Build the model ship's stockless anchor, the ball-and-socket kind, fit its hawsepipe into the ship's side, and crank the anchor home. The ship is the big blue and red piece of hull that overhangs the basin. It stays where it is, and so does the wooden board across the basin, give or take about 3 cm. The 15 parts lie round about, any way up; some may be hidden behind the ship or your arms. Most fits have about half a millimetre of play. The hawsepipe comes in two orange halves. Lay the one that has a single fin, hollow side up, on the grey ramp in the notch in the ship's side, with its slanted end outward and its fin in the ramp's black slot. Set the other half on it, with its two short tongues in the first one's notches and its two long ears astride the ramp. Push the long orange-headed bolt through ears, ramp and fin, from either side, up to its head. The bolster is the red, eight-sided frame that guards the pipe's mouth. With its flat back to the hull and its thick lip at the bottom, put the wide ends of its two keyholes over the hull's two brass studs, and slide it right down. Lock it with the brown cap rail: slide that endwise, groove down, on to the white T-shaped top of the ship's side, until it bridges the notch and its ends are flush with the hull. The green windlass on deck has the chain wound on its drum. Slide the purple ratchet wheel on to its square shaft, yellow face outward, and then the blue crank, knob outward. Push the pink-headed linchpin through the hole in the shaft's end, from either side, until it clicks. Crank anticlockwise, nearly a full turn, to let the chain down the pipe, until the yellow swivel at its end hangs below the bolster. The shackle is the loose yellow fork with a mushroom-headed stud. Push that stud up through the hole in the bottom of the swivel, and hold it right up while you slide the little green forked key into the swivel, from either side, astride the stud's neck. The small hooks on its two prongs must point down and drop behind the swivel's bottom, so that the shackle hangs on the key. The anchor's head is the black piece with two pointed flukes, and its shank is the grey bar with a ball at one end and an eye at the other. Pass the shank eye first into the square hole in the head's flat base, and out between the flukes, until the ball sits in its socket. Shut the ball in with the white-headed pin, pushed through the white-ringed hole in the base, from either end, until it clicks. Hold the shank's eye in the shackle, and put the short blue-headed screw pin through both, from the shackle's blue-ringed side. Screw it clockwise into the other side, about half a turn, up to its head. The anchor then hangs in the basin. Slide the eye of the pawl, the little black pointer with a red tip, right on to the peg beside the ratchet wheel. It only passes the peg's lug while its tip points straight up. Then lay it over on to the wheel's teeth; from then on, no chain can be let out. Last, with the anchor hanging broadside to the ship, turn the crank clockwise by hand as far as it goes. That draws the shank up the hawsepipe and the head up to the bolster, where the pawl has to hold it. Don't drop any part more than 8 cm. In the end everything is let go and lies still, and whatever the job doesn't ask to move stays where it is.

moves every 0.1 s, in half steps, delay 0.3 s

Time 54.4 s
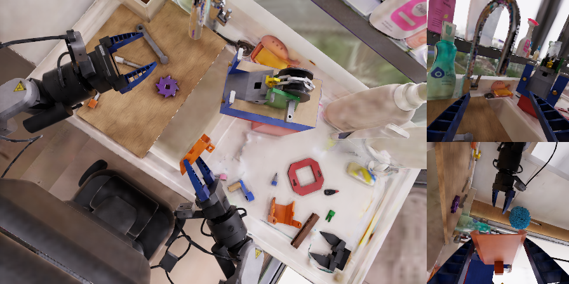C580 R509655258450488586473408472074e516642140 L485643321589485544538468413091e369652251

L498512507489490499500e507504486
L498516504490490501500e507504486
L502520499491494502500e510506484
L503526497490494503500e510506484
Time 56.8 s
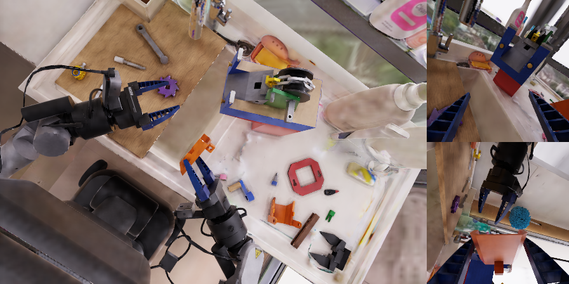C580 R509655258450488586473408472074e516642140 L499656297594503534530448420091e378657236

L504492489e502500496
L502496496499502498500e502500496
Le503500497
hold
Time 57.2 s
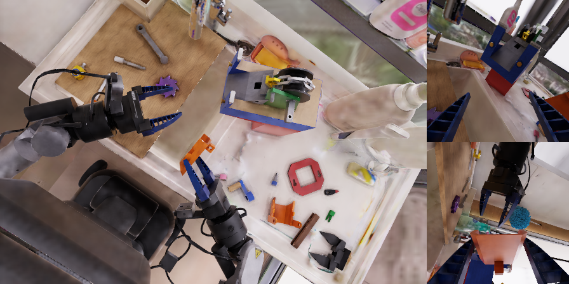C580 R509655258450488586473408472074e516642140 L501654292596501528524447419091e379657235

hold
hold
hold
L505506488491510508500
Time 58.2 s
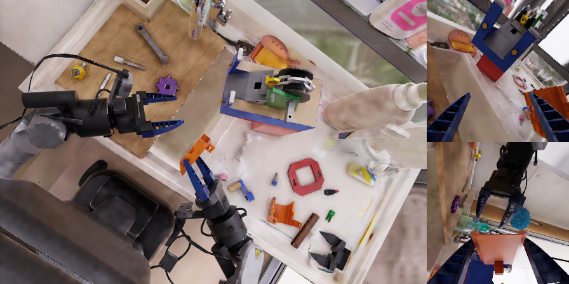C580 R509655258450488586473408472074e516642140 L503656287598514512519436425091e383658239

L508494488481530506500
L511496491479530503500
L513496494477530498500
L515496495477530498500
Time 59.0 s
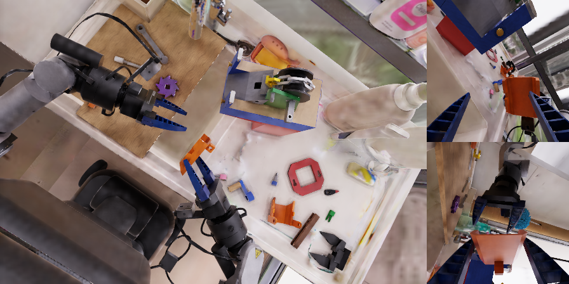C580 R509655258450488586473408472074e516642140 L507655279591517463494416446091e390656270

L507484486485536497500
L504480486487536498500
L498478486487536498500
L501484492493522498500
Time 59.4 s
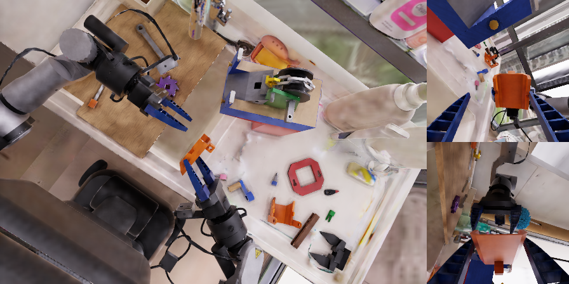C580 R509655258450488586473408472074e516642140 L508654277581511442483410460091e400653279

L504494499
hold
hold
hold
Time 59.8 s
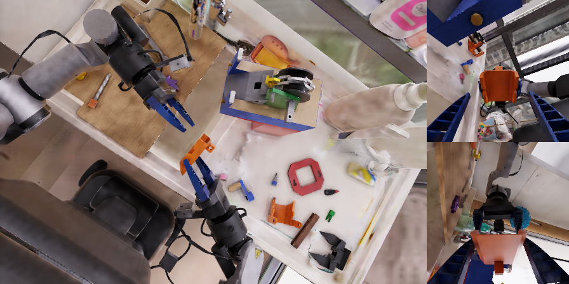C580 R509655258450488586473408472074e516642140 L508650275566504425473408472091e412648287

L513502484
L525500474501500502500
L520500477
L516500481
L517502483
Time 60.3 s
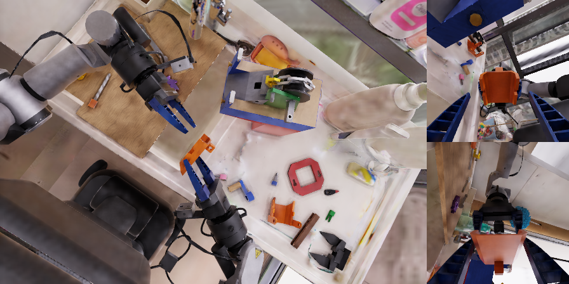C580 R509655258450488586473408472074e516642140 L510650273566504425474408472091e413648287

L514502483
L509502489
L508502491
L508502491
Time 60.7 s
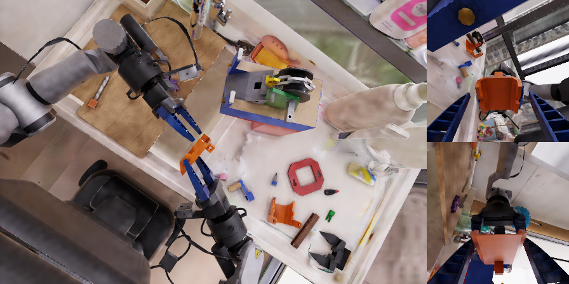C580 R509655258450488586473408472074e516642140 L513650269566504425474408472091e414649285

L509502489e500496506
L508502491e498494507
L506504492
L506500495
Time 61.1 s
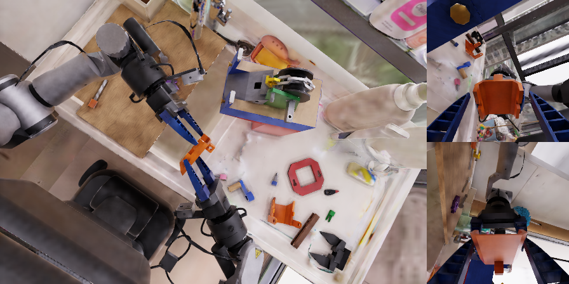C580 R509655258450488586473408472074e516642140 L515650267566504425474408472091e415649284

L504500499501500502460
L503500500501500502460
L500500500500500500460
L500500500500500500460
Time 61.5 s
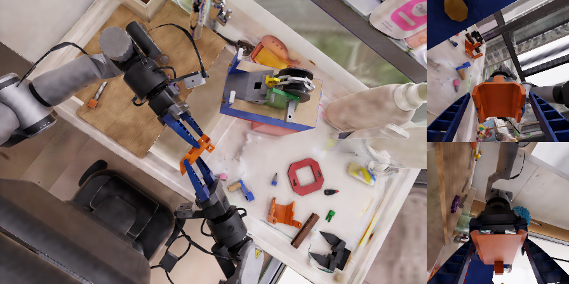C580 R509655258450488586473408472074e516642140 L516650265566505425474408472084e415649285

L500500500500500500460
L500500500500500500460
hold
hold
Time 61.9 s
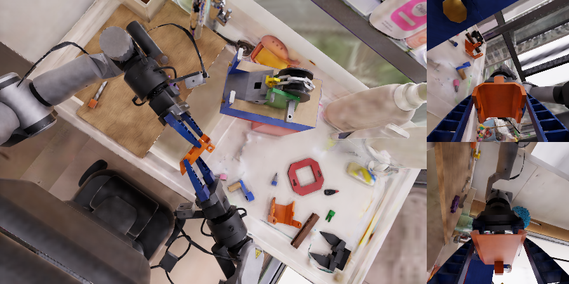C580 R509655258450488586473408472074e516642140 L516650265566505425474408472074e415649285

hold
hold
R500502500500500500514
R500502500500500500514
R500500500500500500512
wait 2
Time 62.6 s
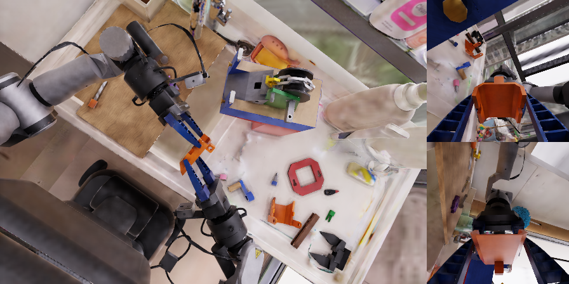C580 R509655258450488586473408472079e516642140 L516650265566505425474408472074e415649285

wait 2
R508502485
R515504471
R521508469
R513506481
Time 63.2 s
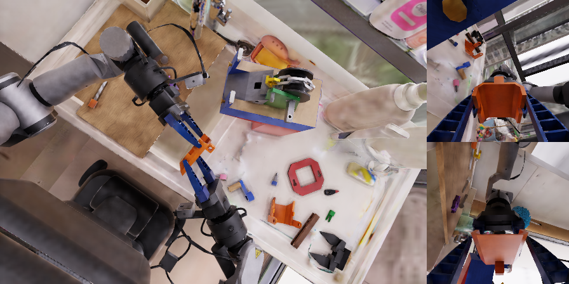C580 R510655258450488586473408472086e516641140 L516650265565505425474408472074e415649285

R510504487e484506500
R510504484e483508501
R514502486
R510504487
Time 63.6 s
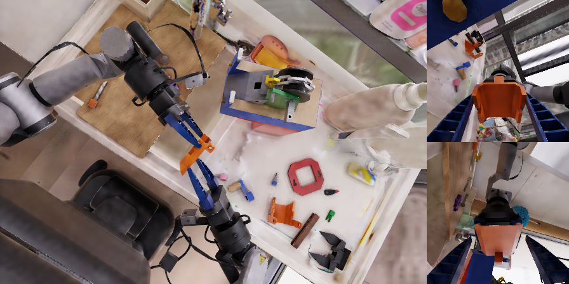C580 R512655253450488586473408472086e515640138 L516650265565505425474408472074e415649285

R510502487
R510504487
R510504487e490504501
R505504490e487506503
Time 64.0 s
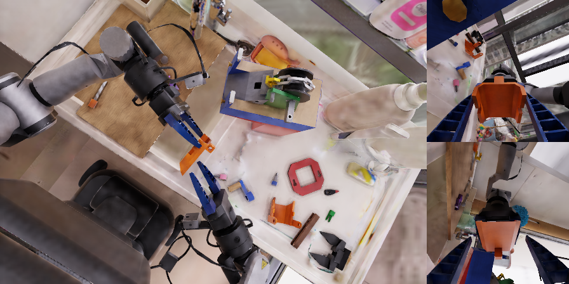C580 R514656251450488586473408472086e513641138 L516650265565505425474408472074e415649285

R505502496
hold
hold
hold
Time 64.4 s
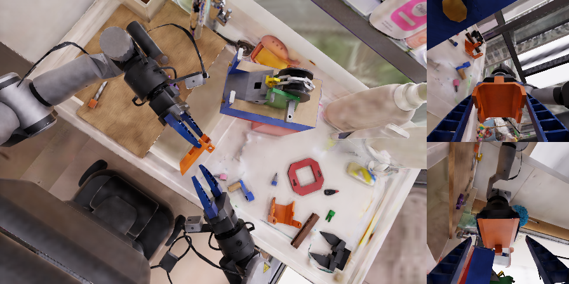C580 R515656249450488586473408472086e512641138 L516650265565505425474408472074e415649285

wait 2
R503500500495504510513 L494472508508496491490
R507500499488508520513 L488442513517494480490
R506498500488508520508 L486444514516494481490
R504498499488508520500 L495446510517494486490
R506498498490510522500 L502438506521492487490
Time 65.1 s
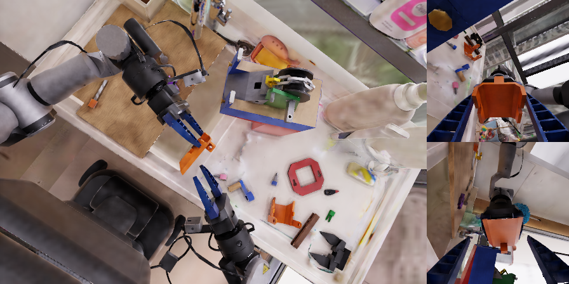C580 R515656249451489587475407474091e511641137 L516648266566505425472409470074e414649285

R506500498490508522500 L504434505522494486490
R507500499490508522500 L519440497523496493490
R507498499491508521500 L533442493524496500490
R507500496491508521500 L538438486525498502490
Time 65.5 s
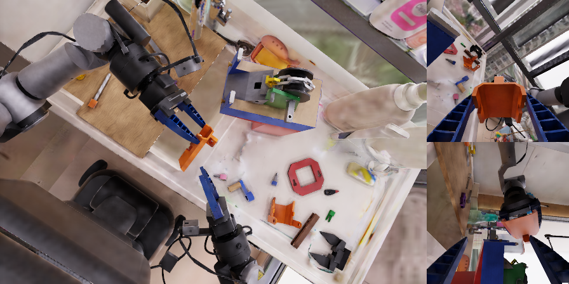C580 R518656248460489591491402484099e508638134 L515633268571507430463419455074e412646289

R504500499493504514500 L525460489517498501490
R507500496492506515500 L529464488518500506490
R515500495490508522500 L541462486523500515490
R513502494490508522500 L541454483526502512490
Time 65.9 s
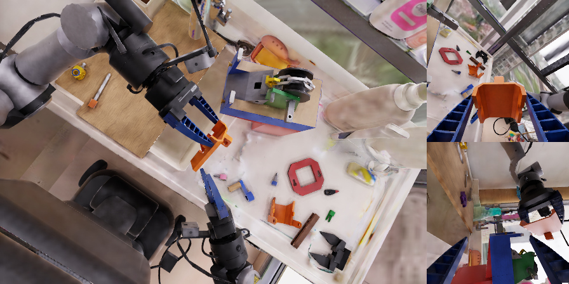C580 R519656248467490594505401491099e506636131 L521622267573517434464427442074e417639295

R520502493490508525500 L533454496530502511490
R528502489488510532500 L529450509534500513490
R538506483486512533500e494482484 L510454533541496507490
R546508480486512533500e495480485 L493468553542496506490
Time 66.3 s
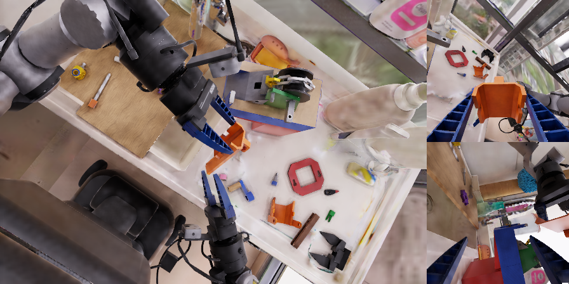C580 R523657247474492596520402497099e505634129 L528614264571533438470434431074e425627302

R557510475488514532500 L490492569539494506490
R563512470488514532500 L493504572536494506490
R544510478491508521500 L495510549524496506490
R542510475493506516500 L502514543521498506490
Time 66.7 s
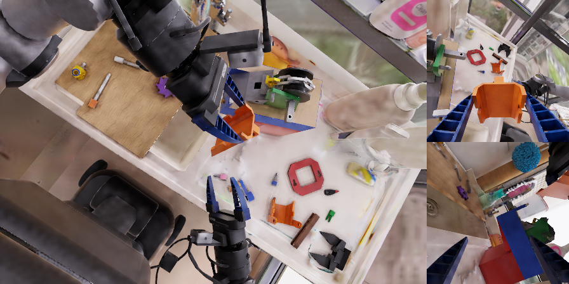C580 R530658244482495598541409503099e505630126 L530607270569551449474451417074e431611307

R554510467493510522500 L506526550525498510490
R555512466491510521500 L506524550525496510490
R554512465491510521500 L510526549525498510490
R557514462492512525500 L516532552527500514490
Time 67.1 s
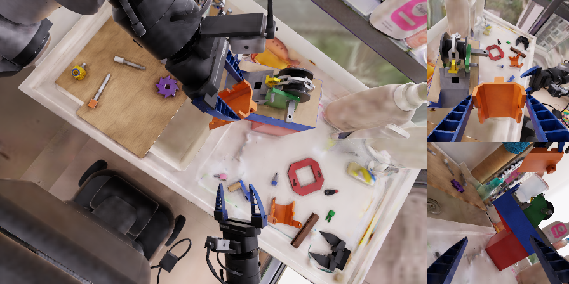C580 R541660238491499600559420505099e508626124 L529609283568564464478470407074e431603308

R550514466493510522500 L514530544522498513490
R547512465491510523500 L517532541523500515490
R551510462491512526500 L523540551528500518490
R539510469493508519500e506486495 L518530537522500513490
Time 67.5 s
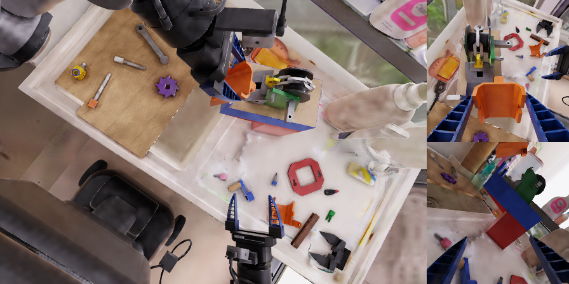C580 R553662231499504600573431503099e511622122 L532614294563574477481486403074e434597308

R538512470493510522500 L506514513510500505490
R548510467492514531500 L500506503
R553514463489514533500
R548514464486514533500
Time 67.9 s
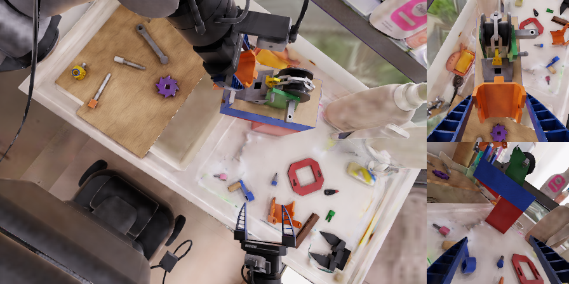C580 R561664225505509599584445501099e514618121 L535619302556582489482499402074e439593305

R545514467487514534500
R542512469489514533500
R527510482491508518500
R521508485492506515500
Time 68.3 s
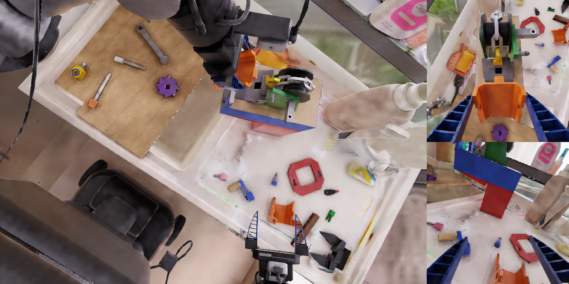C580 R571666218512518598595468495099e518611120 L535620302556582490482500402074e439593305

R524508485494510521500
R525508484493510519500
R515506490495506512500
R513504491495504510500
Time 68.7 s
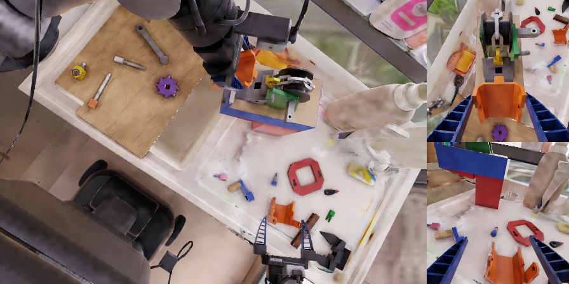C580 R577668214515526595598484489099e522606120 L535620302556582490482500402074e439593305

R513504491496504511500
R513504491497504508500
R512504492497504508500
R509504492497506508500
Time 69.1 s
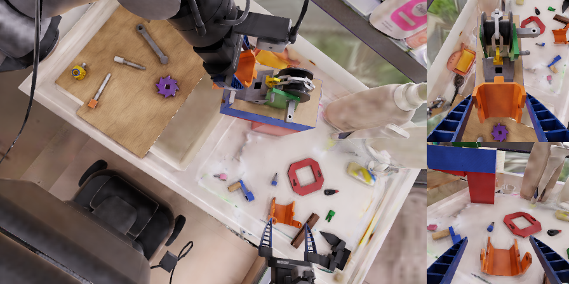C580 R581669211516531594599494485099e525602120 L535620302556582490482500402074e439593305

R509504492497504508500e503494500
R509502495497504508500 Le497490503
R509500498 Le496490501
L500494503
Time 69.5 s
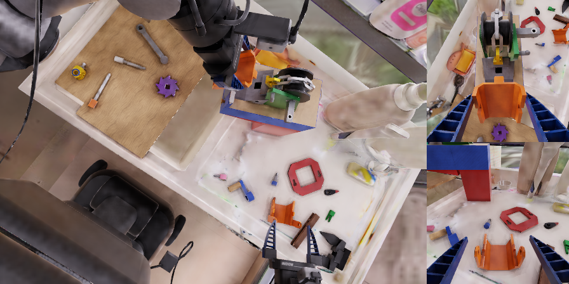C580 R583670209518534592598500481099e526600120 L535620302556582490482500402074e439593305

L501494502
L501494502
L501496502
L501496502
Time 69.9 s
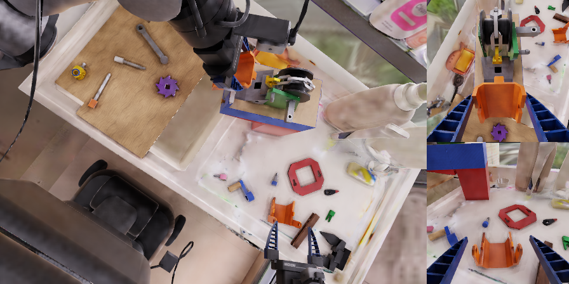C580 R584670209518535592598502480099e527599120 L535620302556582490482500402074e439592305

L501496502
L501496502
L501496502
L500496503
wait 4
R499516498
R497528500501498502500
R497528500
R500522500
R500518500
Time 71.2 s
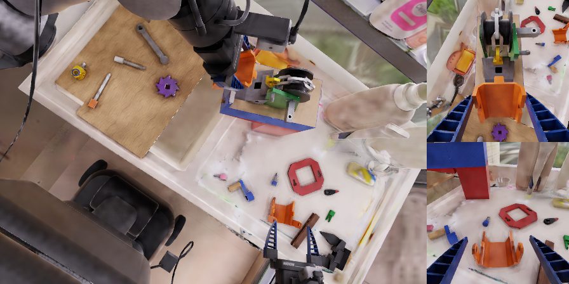C580 R584671209518536592598502480099e527600121 L535620302556582490482500402074e439592305

R501516502
R501514502
R500514500
R500514500
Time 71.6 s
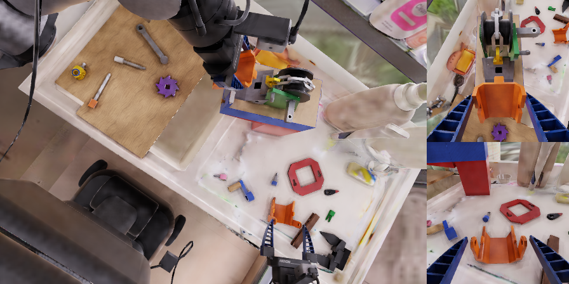C580 R583676209517535592598503481099e528604122 L535620302556582490482500402074e439592305

R500510500
R501504502500500500460
R500500500500500500460
R500500500500500500460
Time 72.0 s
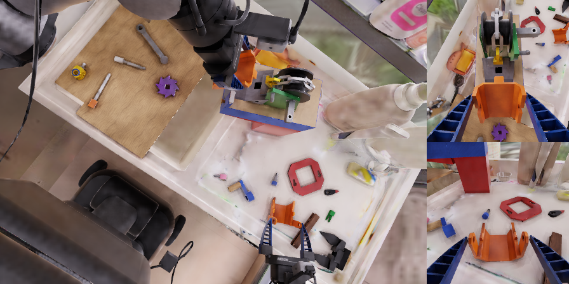C580 R583679209517535592598503481099e528607122 L535620302556582490482500402074e439592305

R502500499500500500460
R502500499500500500460
R500500500500500500460
hold
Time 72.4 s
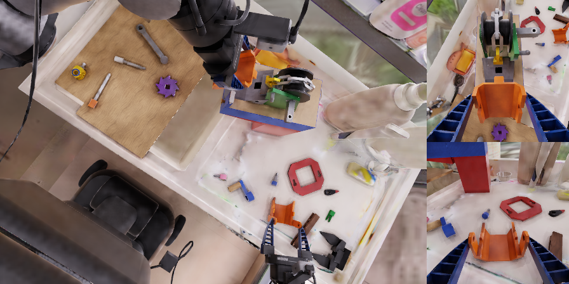C580 R583679209517535592598503481086e528607123 L535620302556582490482500402074e439592305

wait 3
L503502500
L507502502498500501490
L506502500
L503502497
L500504497
L499504496
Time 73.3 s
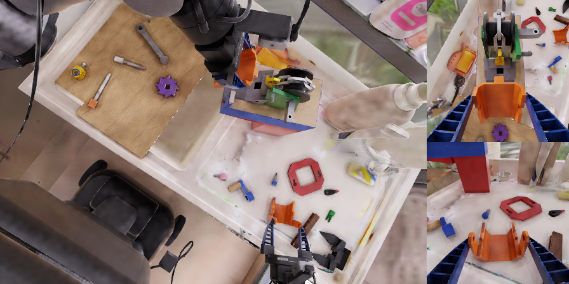C580 R583679209517535592598503481086e528607123 L536620303556582490482500402074e439591305

L499504496
L500504497
L500504497
L500504497
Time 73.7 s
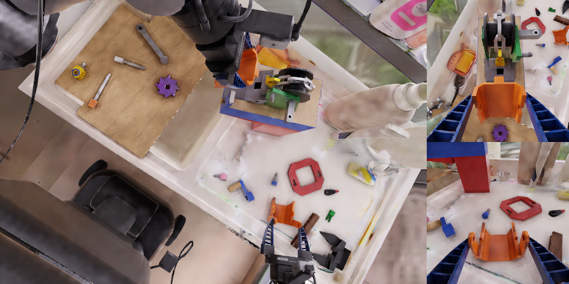C580 R583679209517535592598503481086e528607123 L536620303556582489482499402074e440591305

L499504496
L499504496
L500504497
L500504497
L500504497
L500504497
L500504497
L499504496
L499504496
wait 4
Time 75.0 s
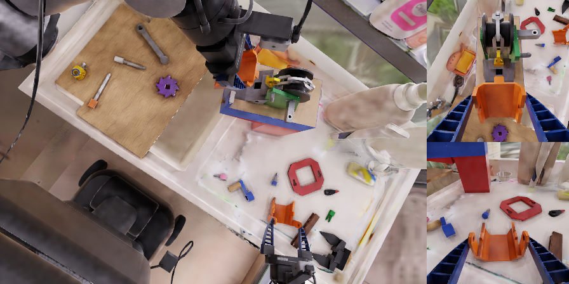C580 R583679209517535592598503481086e528607123 L536620302556582489482499402074e440591305

hold
hold
hold
L498500501501502502490
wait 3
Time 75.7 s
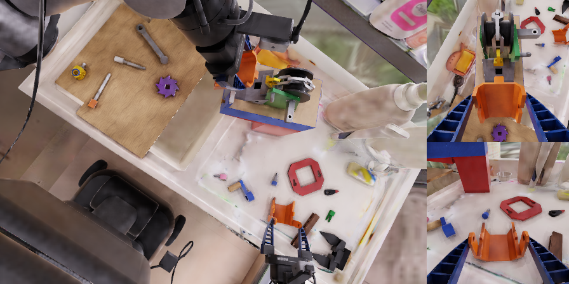C580 R583679209517535592598503481086e528607123 L536620302555583489482499402074e440592305

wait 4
L506506500
L510514499
L506520500
L498522501
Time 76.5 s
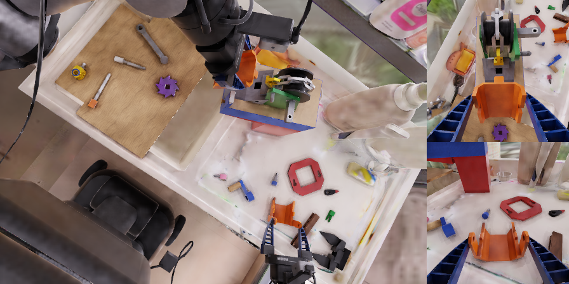C580 R583679209517535592598503481086e528607123 L536621302555583489481500402074e440591305

L495522504
L494520505
L501520502
L506516500
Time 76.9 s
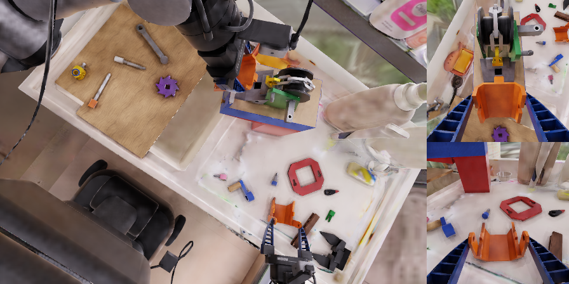C580 R583679209517535592598503481086e528607123 L537624302555583489481500402074e440593305

L510512499
L510512499
L509510498
L507510499
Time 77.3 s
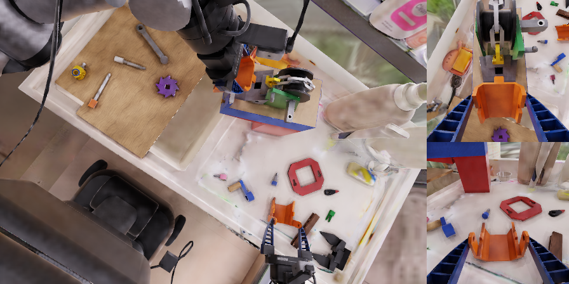C580 R583679209517535592598503481086e528607123 L537627302555583489481500402074e440595305

L507508499
L503506500
hold
hold
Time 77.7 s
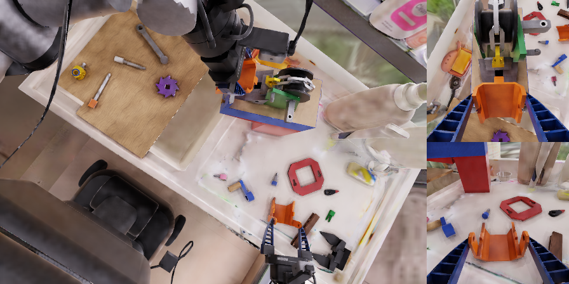C580 R583679209517535592598503481086e528607123 L538629302555583489481500402074e441596304

hold
L507506499
L512512498
L514516498
L514516498
L514516498
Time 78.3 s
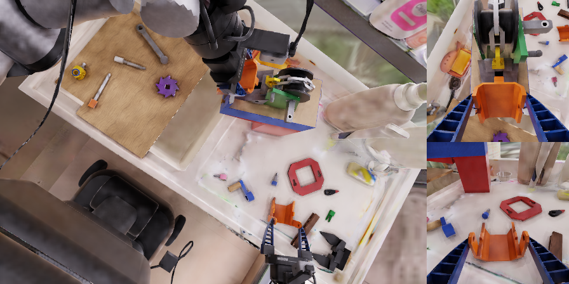C580 R583679209517535592598503481086e528607123 L539630301555583489481500402074e442596304

L513514497
L509508498
L507508499
L509508498
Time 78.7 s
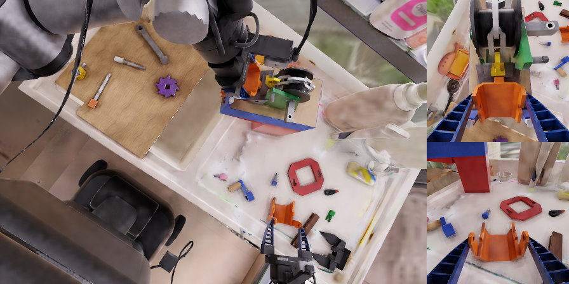C580 R583679209517535592598503481086e528607123 L542633301555583489481500402074e444597303

L509510498
L507506499
L504504499
L504504499
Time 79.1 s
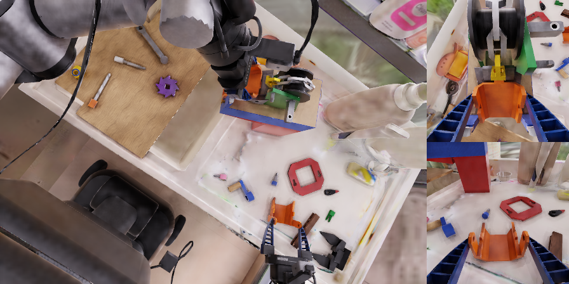C580 R583679209517535592598503481086e528607123 L544634301555583489481500402074e445598302

L504504499
L504504499
L504502499
hold
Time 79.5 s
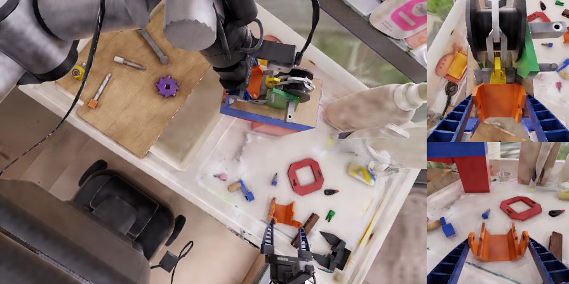C580 R583679209517535592598503481086e528607123 L545635300555583489481500402074e445598301

hold
hold
hold
hold
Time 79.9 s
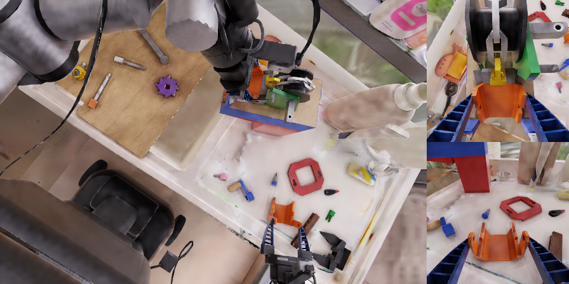C580 R583679209517535592598503481086e528607123 L545635300555583489481500402074e446598301

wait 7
L502502499499500498514
L502502499499500498510
L503502500500500500508
hold
hold
hold
